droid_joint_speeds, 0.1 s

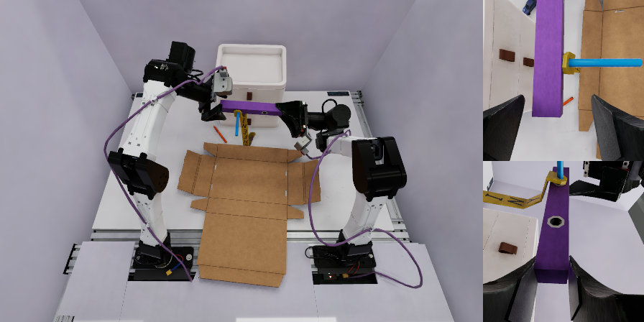R joints 7 112 63 77 -81 -77, 428 -89 263, 2 100 6, -25 -5 97, 30. L joints -15 118 136 -76 48 72, 420 88 291, 15 -81 -57, -95 4 -30, 75. Camera -117 27 853, 51 1 -86, 0 -100 -2

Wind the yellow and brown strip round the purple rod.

[0.00, 0.02, 0.00, 0.10, 0.01, 0.06, 1.00, 0.00, 0.00, 0.02, 0.00, 0.00, -0.01, 0.07]
